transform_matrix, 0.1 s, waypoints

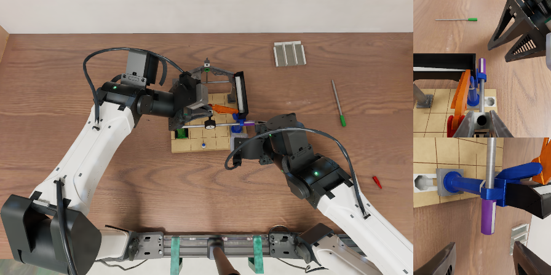R 297 -112 166, 68 20 -71, 71 6 70, 44. L 324 28 231, 7 -87 -49, -100 -8 0, 12. Camera 62 32 784, 33 -1 -94, 0 -100 0
right matrix: -0.180 0.715 0.676 0.297 0.978 0.056 0.202 -0.112 0.107 0.697 -0.709 0.166; gripper: 0.044
left matrix: 0.041 -0.997 0.070 0.324 -0.491 -0.081 -0.867 0.028 0.870 0.001 -0.493 0.231; gripper: 0.012

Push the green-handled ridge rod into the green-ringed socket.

right matrix: -0.174 0.697 0.696 0.284 0.979 0.048 0.197 -0.128 0.104 0.716 -0.691 0.185
left matrix: 0.035 -0.997 0.076 0.324 -0.492 -0.083 -0.866 0.028 0.870 -0.006 -0.493 0.231; gripper: 0.000
